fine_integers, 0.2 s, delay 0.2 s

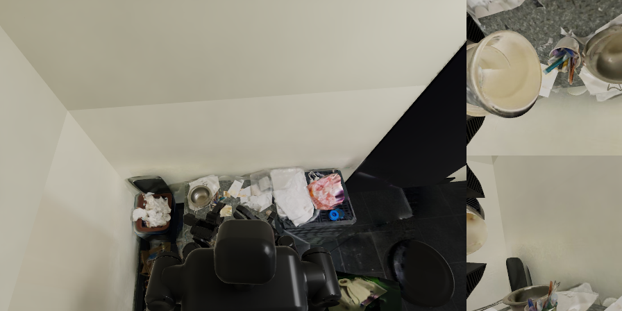R 384 4 196, 64 77 7, -9 17 -98, 72. L 382 68 203, 66 -39 -64, 65 -13 75, 67. Camera -82 38 1495, 52 -2 -85, -3 -100 1
38433,362,19645,-13687,6392,-4143,7244,38243,6769,20284,18605,13491,4300,6670

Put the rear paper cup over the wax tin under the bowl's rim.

38474,1680,19725,-13637,6362,-4158,6748,38343,6759,20335,18612,13473,4303,5953
